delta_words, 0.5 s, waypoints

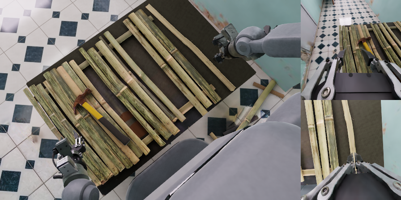R 287 1071 460, -17 97 20, 77 0 63, 7. L -310 975 107, -38 65 66, 87 0 50, 50. Camera 1157, 0 97 24, 100 0 0

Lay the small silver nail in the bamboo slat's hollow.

R right 4 up 20 near 1 tipaway 0 open 1 L right 0 tipaway 0 open 1
